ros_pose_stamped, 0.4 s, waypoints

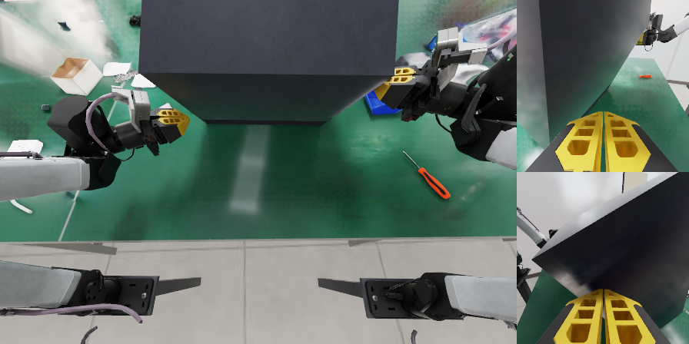R 387 -231 283, 38 93 0, 93 -38 -1, 0. L 365 176 195, 40 -91 -4, -91 -40 0, 0. Camera 53 -1 563, 44 1 -90, 1 -100 -1
right_pose: {position: {x: 0.3873, y: -0.2315, z: 0.2834}, orientation: {x: -0.591, y: -0.391, z: -0.583, w: 0.397}}
right_gripper: {position: 0.0000}
left_pose: {position: {x: 0.3650, y: 0.1760, z: 0.1955}, orientation: {x: 0.605, y: -0.393, z: 0.580, w: 0.379}}
left_gripper: {position: 0.0000}

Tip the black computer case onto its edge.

right_pose: {position: {x: 0.3786, y: -0.2264, z: 0.2848}, orientation: {x: -0.580, y: -0.405, z: -0.577, w: 0.408}}
left_pose: {position: {x: 0.3661, y: 0.1780, z: 0.1945}, orientation: {x: 0.605, y: -0.393, z: 0.579, w: 0.379}}
